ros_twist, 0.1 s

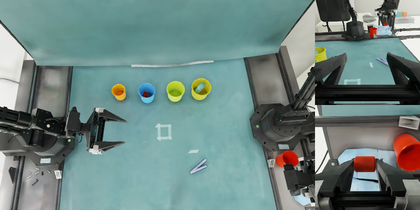R -225 -469 107, -4 0 -100, 100 -2 -4, 32. L -30 145 219, -11 -99 1, -99 11 -1, 66. Camera -240 20 976, 37 0 -93, -6 -100 -2

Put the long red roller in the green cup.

right_twist: {linear: {x: -0.038, y: 0.144, z: 0.088}, angular: {x: 0.00, y: -0.01, z: -0.14}}
right_gripper: {position: 0.000}
left_twist: {linear: {x: 0.000, y: 0.000, z: 0.000}, angular: {x: 0.00, y: 0.00, z: 0.00}}
left_gripper: {position: 0.067}
